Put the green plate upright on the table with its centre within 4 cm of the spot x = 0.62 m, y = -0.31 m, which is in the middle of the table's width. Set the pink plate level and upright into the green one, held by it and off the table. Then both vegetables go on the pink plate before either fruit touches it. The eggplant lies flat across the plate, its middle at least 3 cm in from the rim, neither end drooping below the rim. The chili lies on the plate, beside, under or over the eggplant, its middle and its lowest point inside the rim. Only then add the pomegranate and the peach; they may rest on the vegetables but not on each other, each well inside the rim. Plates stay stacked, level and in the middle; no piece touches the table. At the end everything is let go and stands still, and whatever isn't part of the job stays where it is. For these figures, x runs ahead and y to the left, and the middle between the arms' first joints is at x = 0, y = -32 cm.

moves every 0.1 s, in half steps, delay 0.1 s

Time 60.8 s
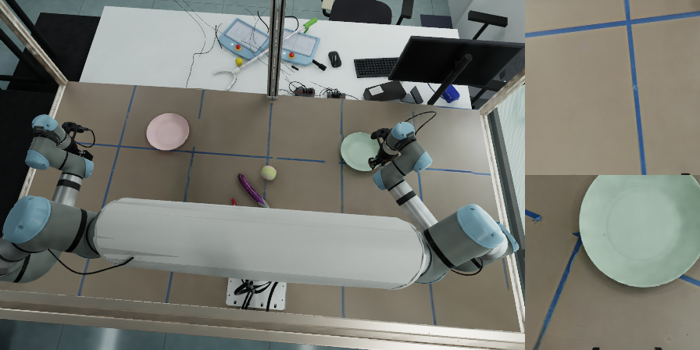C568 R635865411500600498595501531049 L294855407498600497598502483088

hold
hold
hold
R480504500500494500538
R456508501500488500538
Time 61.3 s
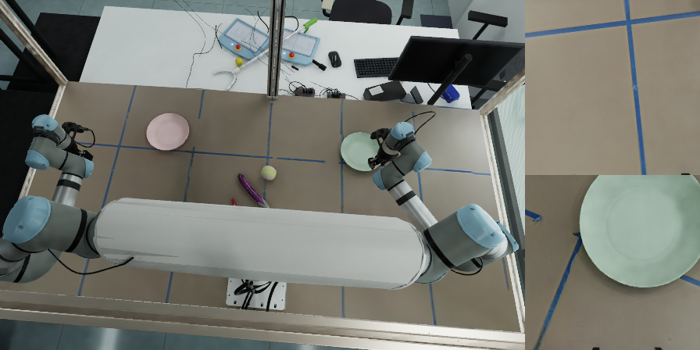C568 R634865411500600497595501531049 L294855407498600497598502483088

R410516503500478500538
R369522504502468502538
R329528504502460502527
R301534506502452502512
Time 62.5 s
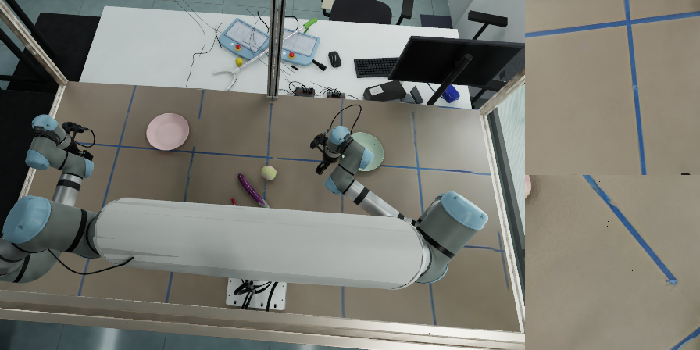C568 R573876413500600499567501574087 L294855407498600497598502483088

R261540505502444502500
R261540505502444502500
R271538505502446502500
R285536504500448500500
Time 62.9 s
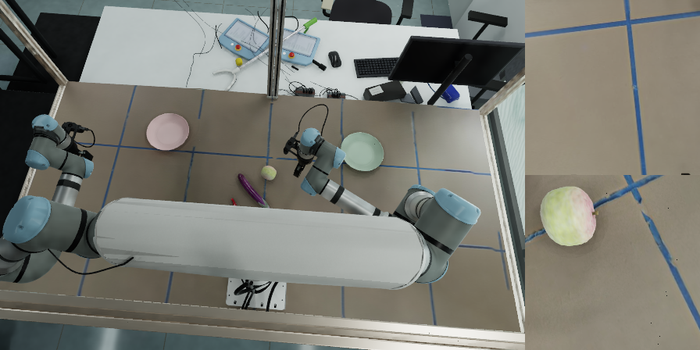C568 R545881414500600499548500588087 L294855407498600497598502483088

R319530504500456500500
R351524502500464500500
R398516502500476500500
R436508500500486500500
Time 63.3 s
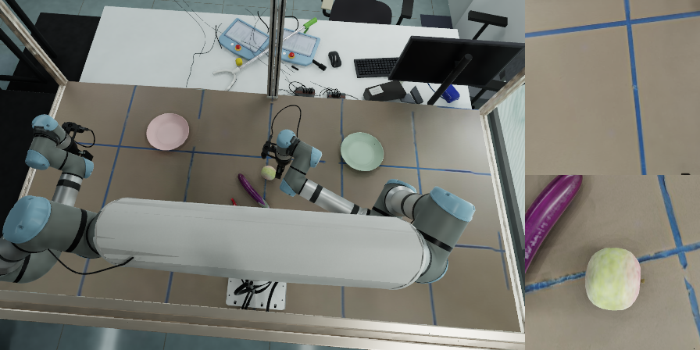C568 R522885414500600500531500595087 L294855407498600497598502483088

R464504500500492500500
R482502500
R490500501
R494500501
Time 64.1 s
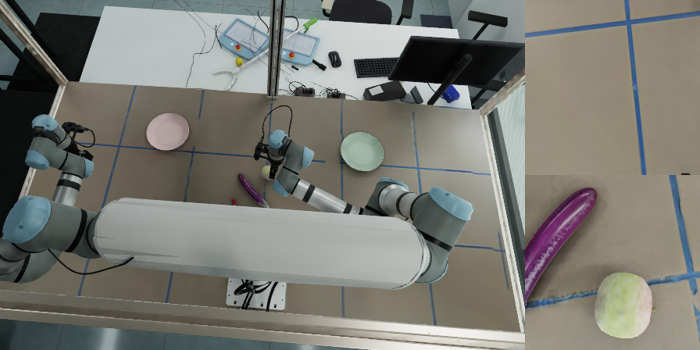C568 R516886414500600500526500597087 L294855407498600497598502483088

hold
R488510503
R477522507
R459544511
R447562512
R455572511
R467578508
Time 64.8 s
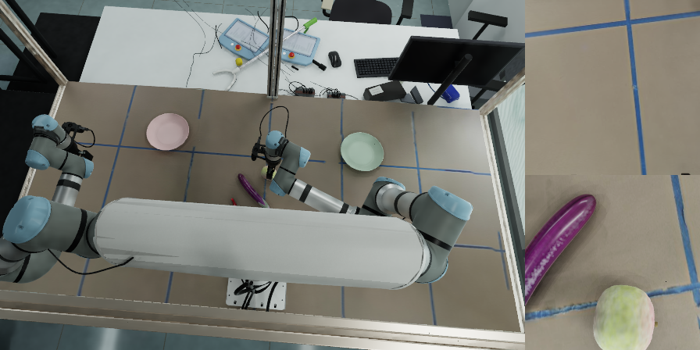C568 R512890415500600500526500597087 L294855407498600497598502483088

R480574504
R490570501
R494554501
R498540500
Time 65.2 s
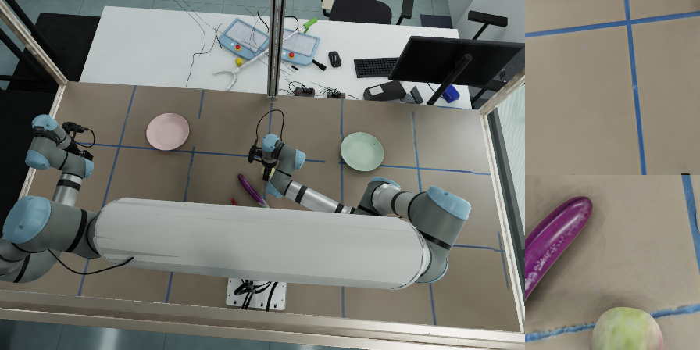C568 R509899416500600500526500597087 L294855407498600497598502483088

R498522500500500500460
R500510500500500500460
R500504500500500500460
hold
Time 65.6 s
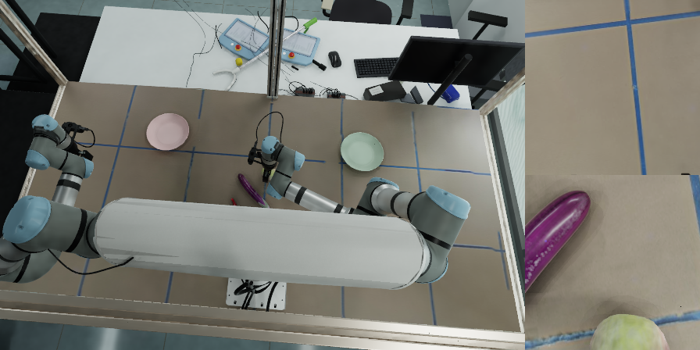C568 R509903416500600500526500597082 L294855407498600497598502483088

R500502500500500500460
R502500500500500500460
R502500500500500500460
R504482500500500500460
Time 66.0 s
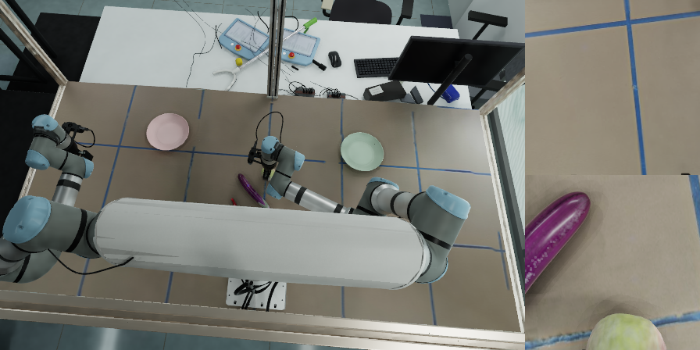C568 R508903416500600500526500597068 L294855407498600497598502483088

R504464500
R542458501
R579458505
R628468507
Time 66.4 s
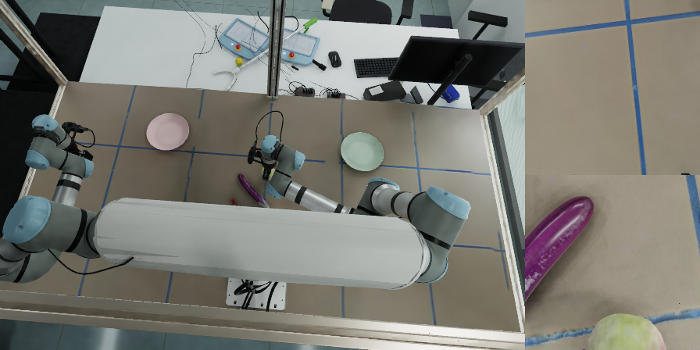C568 R509899416500600500526500597068 L294855407498600497598502483088

R664478507
R676486507
R678490507
R646506505
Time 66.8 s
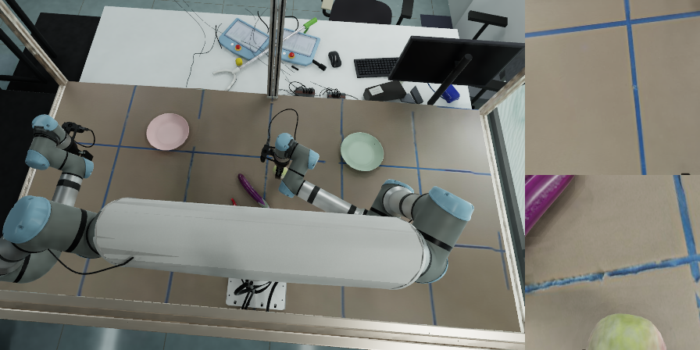C568 R526896417500600500526500597068 L294855407498600497598502483088

R613522505
R575534503
R545542503
R527534503
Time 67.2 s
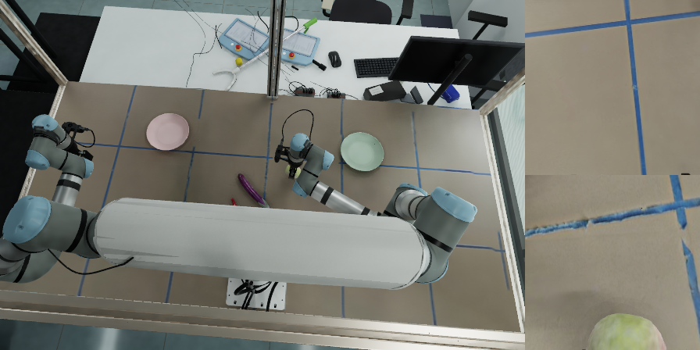C568 R540898417500600500526500597068 L294855407498600497598502483088

R516526502
R510516501
R508510499
R506506499
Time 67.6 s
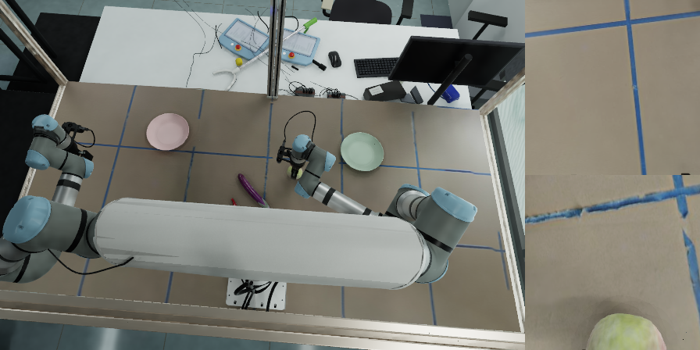C568 R542901418500600500526500597068 L294855407498600497598502483088

R504502500
hold
hold
hold
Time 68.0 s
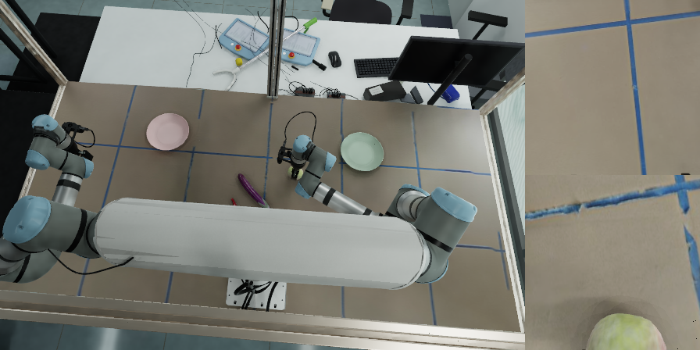C568 R543902418500600500526500597068 L294855407498600497598502483088

hold
R498496500500500500514
R498494500500500500512
R498474500500500500512
R498454500500500500512
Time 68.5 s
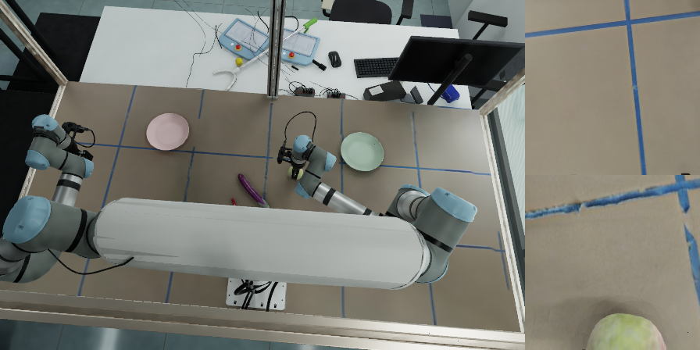C568 R543902417501600500526500597068 L294855407498600497598502483088

R510412503500500502512
R525378507
R579386517517522490460
R630406525533542476460
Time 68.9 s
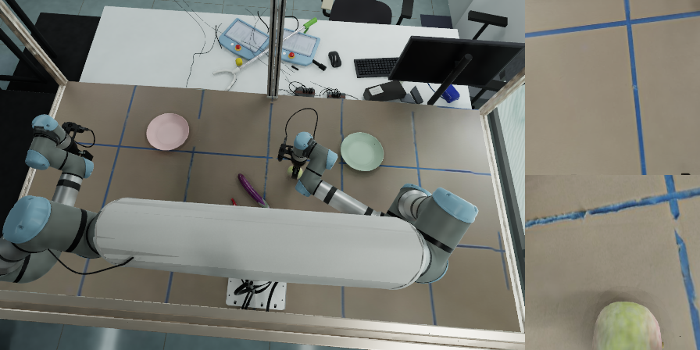C568 R544893418500600500526500597080 L294855407498600497598502483088

R675448533548558466460
R706482538556566461490
R723506542560570461461
R728522539560570461476
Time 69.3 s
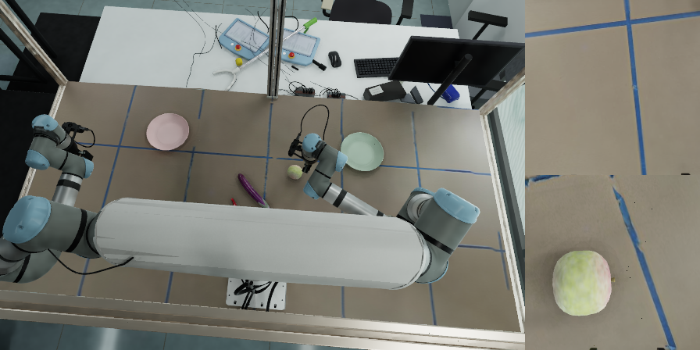C568 R562885421514598515544480588047 L294855407498600497598502483088

R720528538558568461490
R710530535554564463490
R675526529545554468500
R644522523537544475500
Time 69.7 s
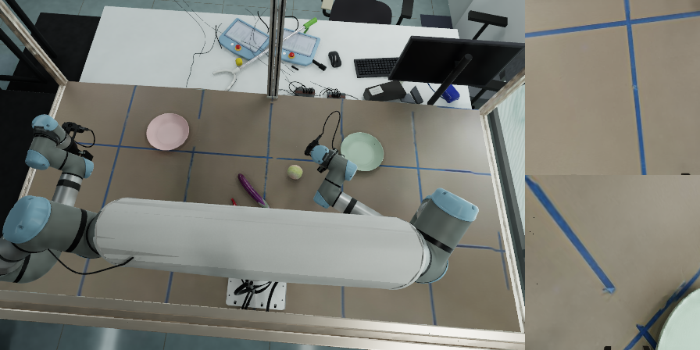C568 R589888426536588530561453564030 L294855407498600497598502483088

R598516514526530483500
R561512509517518490500
R535508504509510493500
R518506502504504498500
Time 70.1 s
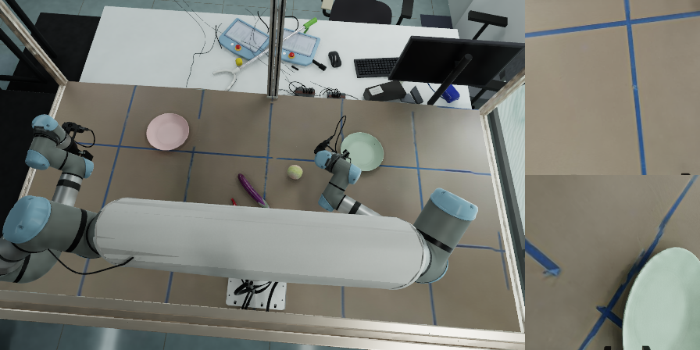C568 R602890429547581535565441548030 L294855407498600497598502483088

R508504501
R504504500
R502504500
hold
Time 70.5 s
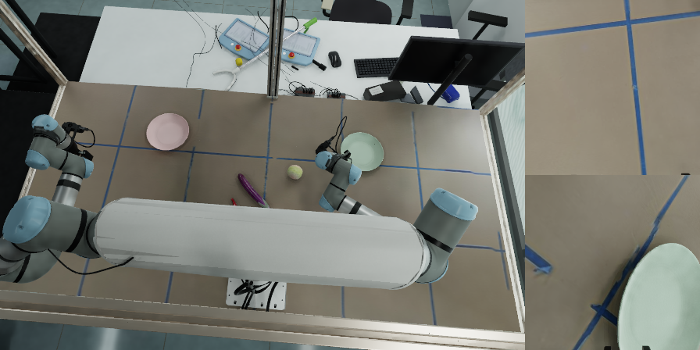C568 R604890429549580535565440547030 L294855407498600497598502483088

hold
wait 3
R507504505505500491500
R516508512512500482500
R522530515515500478500
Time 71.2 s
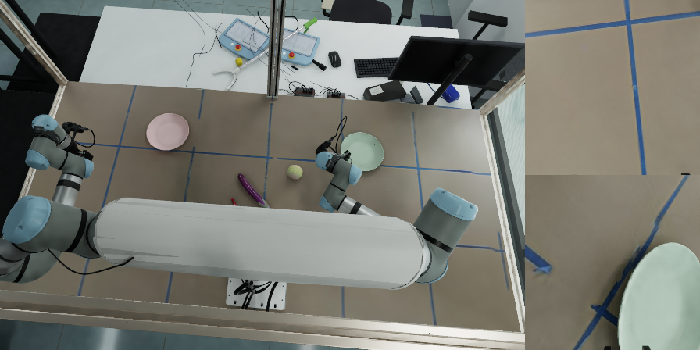C568 R604891429549579536564439547030 L294855407498600497598502483088

R524550517517500478500
R526560519512500482500
R527564521509500489500
R527558523505500493500
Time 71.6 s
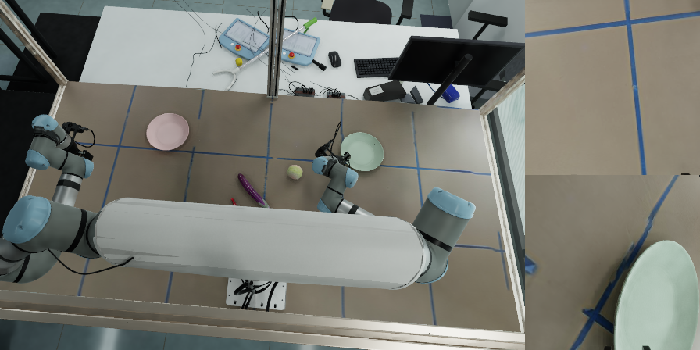C568 R607896431556573540559431543030 L294855407498600497598502483088

R527550523
R523540521502500498492
R518530518500500500492
R514520514500500500470
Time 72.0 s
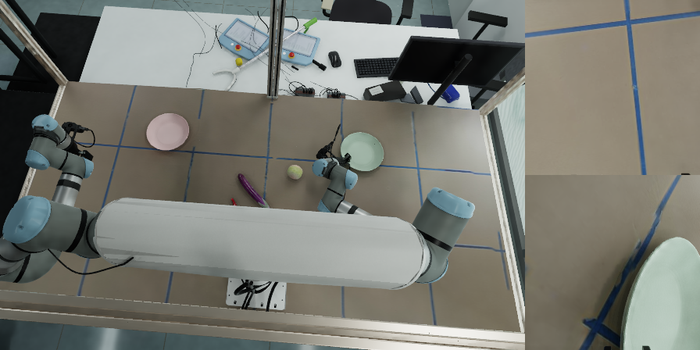C568 R610902433557571541557429542030 L294855407498600497598502483088

R512512513500500500470
R507506509500500500475
R505502505500500500478
R503500506500500500488
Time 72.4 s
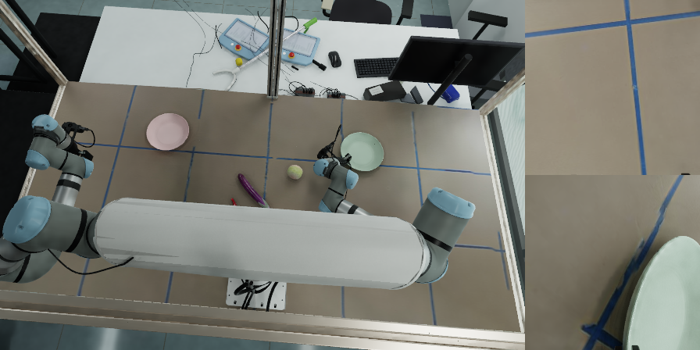C568 R612904434558571541557429542009 L294855407498600497598502483088

R500498504502500500494
R500498504502500500494
R500498502502500500494
hold
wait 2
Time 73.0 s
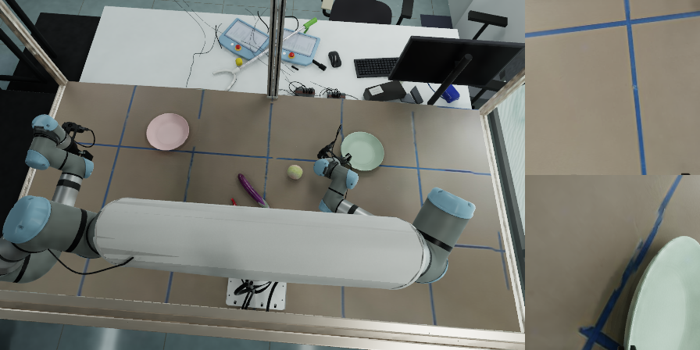C568 R612904435558570541557429542006 L294855407498600497598502483088

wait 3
R498478498
R498458498
R467432494498492500494
R439410491498482500494
R387416485498468500494
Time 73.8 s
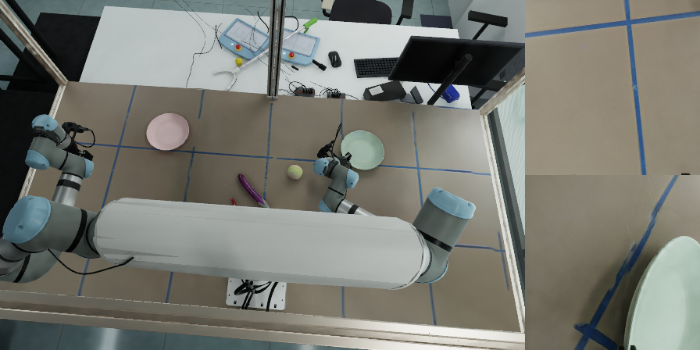C568 R611900434557570542557429542006 L294855407498600497598502483088

R345428480500454500494
R310446474500446500494
R287456473500440500494
R275460471500436500494
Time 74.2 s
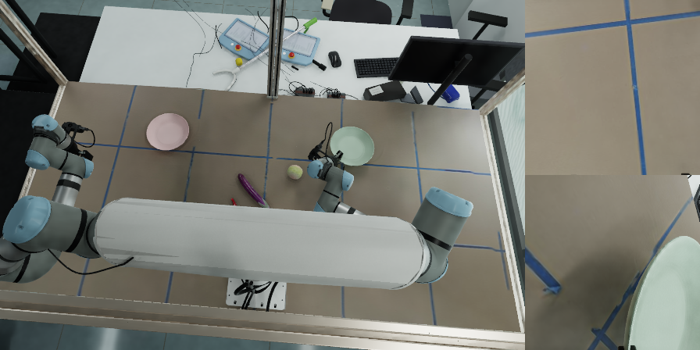C568 R595891432549571551549429551006 L294855407498600497598502483088

R271464469500434500494
R269464469500434500494
R266464468500434502494
R266464468500434502494
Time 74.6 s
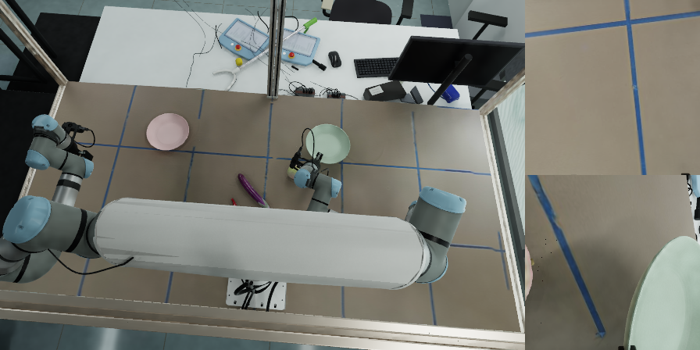C568 R568887429534571562533429562006 L294855407498600497598502483088

R266464468500434502494
R266464468500434500494
R266468468500434500494
R273492469500434500494
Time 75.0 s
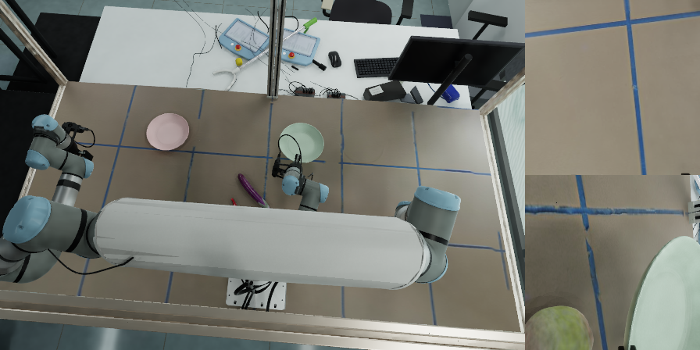C568 R540883425516571569516430569006 L294855407498600497598502483088

R279516468500434500494
R326566475502450500494
R371610479500466500494
R420624487500480500494
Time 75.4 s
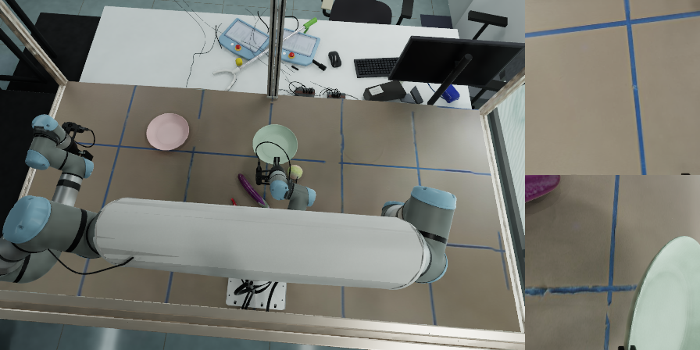C568 R515885422498571570497430571006 L294855407498600497598502483088

R455622493500490500494
R477602497
R488584497
R494556499
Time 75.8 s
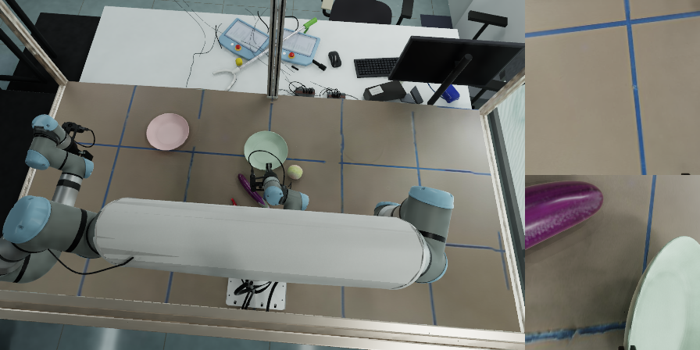C568 R508899421493571570493430571006 L294855407498600497598502483088

R496536498
R496518500
R498510500
R498504500
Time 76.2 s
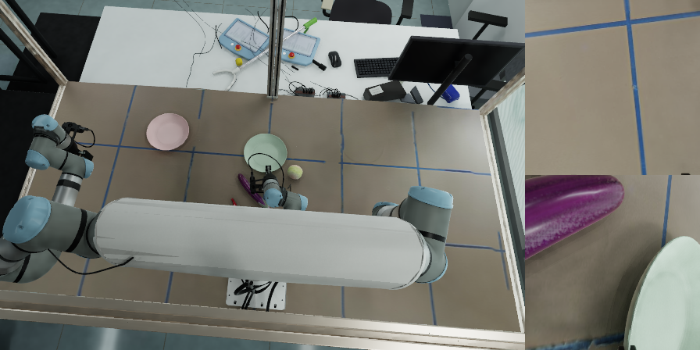C568 R507904420493571570493430571006 L294855407498600497598502483088

hold
hold
hold
hold
R500498498500500500514 L517510510503492496460
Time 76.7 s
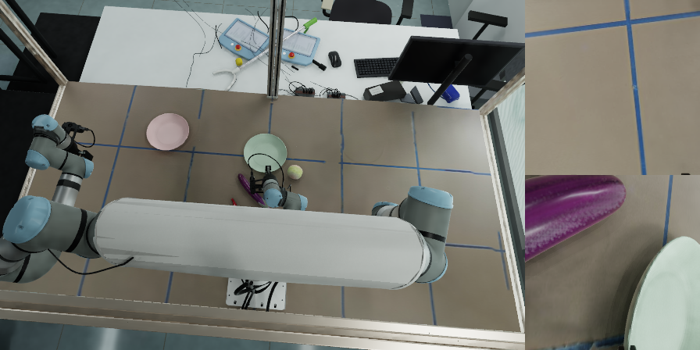C568 R507905421493571570493429571006 L294855407498600497598502483088

R500498498500500500511 L533520520505482489460
R502482482500500500511 L566540543510464481460
R502466468500500500511 L594556559513450472490
R538444449495514505506 L615568573516438466460
